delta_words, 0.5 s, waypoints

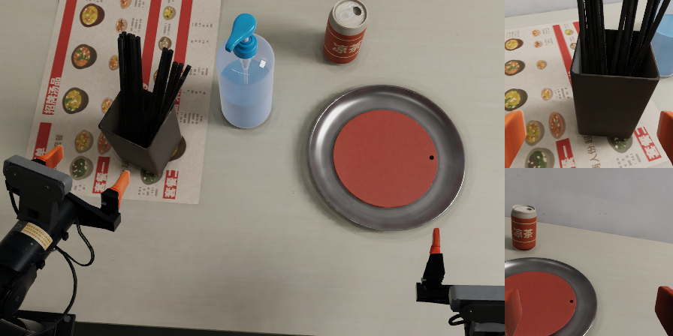R 291 746 167, 7 15 99, 98 -18 -5, 100. L -234 802 285, 33 43 84, 93 -1 -37, 100. Camera 941, 0 94 33, 100 0 0

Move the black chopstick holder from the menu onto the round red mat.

L right 24 down 32 away 7 cw 4
